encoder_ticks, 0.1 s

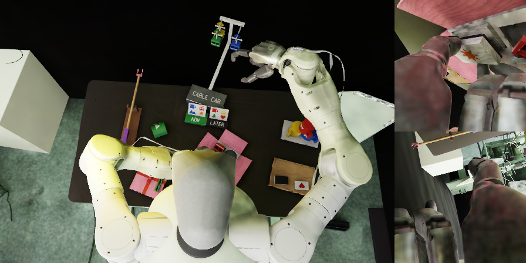R joints 93 -44 19 70 -96 26 28, 569 -119 413, -3 59 -81, -87 -41 -28, 66, tips -40 -58 204, -37 -134 204, -15 -76 100, 4 -80 92, 22 -87 79. L joints 84 -28 -38 102 -87 -19 -18, 295 -66 41, -27 -42 -86, 86 -51 -2, 33, tips -35 84 195, -34 126 195, -12 79 98, 5 80 91, 25 86 80. Camera 5 4 1310, 34 2 -94, 4 -100 -1
3111,1551,2259,2849,951,2342,2372,66,-40,-58,204,-37,-134,204,-15,-76,100,4,-80,92,22,-87,79,3000,1728,1619,3211,1055,1836,1847,33,-35,84,195,-34,126,195,-12,79,98,5,80,91,25,86,80

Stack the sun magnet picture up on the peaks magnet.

3111,1551,2259,2849,951,2342,2372,69,-40,-58,204,-37,-134,203,-15,-76,100,4,-80,92,22,-87,79,2994,1731,1618,3203,1054,1833,1851,0,-35,84,195,-34,126,195,-12,79,98,5,80,91,25,86,80
